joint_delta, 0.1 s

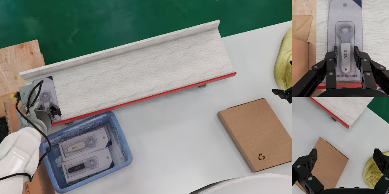R joints -53 12 90 73 -70 -79 43, 432 -379 295, 41 34 -85, 63 -77 0, 97. L joints 74 -46 -69 -76 116 39 -140, 583 312 114, 51 -1 -86, 0 -100 1, 30. Camera 226 73 1201, 27 -7 -96, -27 -96 0

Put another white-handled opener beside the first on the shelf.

L500499500496510504485503
